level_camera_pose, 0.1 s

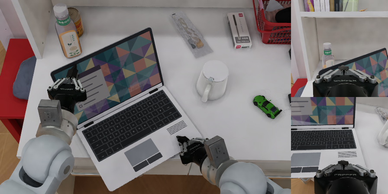R 93 942 422, -38 63 67, 87 1 49, 0. L -182 765 544, 5 26 97, 100 0 -5, 0. Camera 960, 0 86 51, 100 0 0
R523735356462563567587501549000 L455691386505526597600500495000

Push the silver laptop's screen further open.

R523736355462564567587500549000 L454691385505525597600500495000
